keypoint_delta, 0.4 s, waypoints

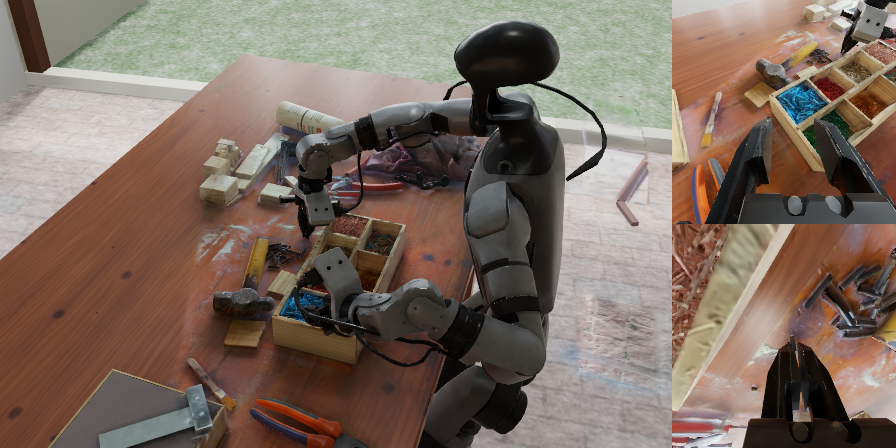R -61 822 1087, -11 99 -7, -94 -12 -31, 4. L -28 711 753, -51 53 68, 80 -1 60, 40. Camera 837, 0 59 80, 100 0 0

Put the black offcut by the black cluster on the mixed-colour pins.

R512471502496499495504500497 L500499500504502502497502497
